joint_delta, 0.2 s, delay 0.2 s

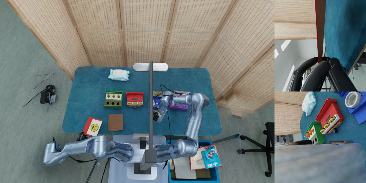R joints 92 -56 21 -103 121 54 3, 317 -75 199, 67 57 -48, -27 -42 -87, 32, tips -8 96 116, -25 121 141, -25 80 84, -39 82 69, -57 80 62. L joints 10 -64 -5 -74 131 42 164, 168 472 60, 96 27 -2, -1 -5 -100, 6, tips 22 96 106, 53 103 134, 46 80 85, 53 84 62, 67 80 48. Camera -134 30 1366, 47 1 -88, 3 -100 0

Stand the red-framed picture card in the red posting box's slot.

R516466500531495504505499i500500500r500500500 L464560509400512497463494t500500501i500501500
